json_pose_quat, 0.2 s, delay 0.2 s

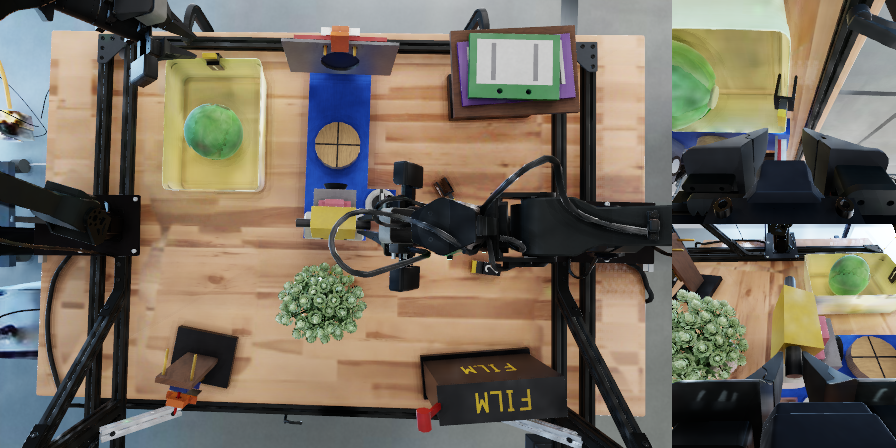R 3 -41 171, 3 77 -63, 100 -3 1, 14. L 311 266 120, 0 -62 -78, 100 1 -1, 27. Camera -14 -5 737, 3 2 -100, 2 -100 -2
{"right": {"position": [0.003, -0.041, 0.171], "rotation": [0.294, -0.645, -0.633, -0.311], "gripper": 0.014}, "left": {"position": [0.311, 0.266, 0.120], "rotation": [0.230, 0.662, 0.673, -0.235], "gripper": 0.027}}

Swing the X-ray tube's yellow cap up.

{"right": {"position": [-0.008, -0.041, 0.165], "rotation": [0.294, -0.647, -0.633, -0.306], "gripper": 0.009}, "left": {"position": [0.311, 0.266, 0.119], "rotation": [0.230, 0.662, 0.674, -0.234], "gripper": 0.028}}
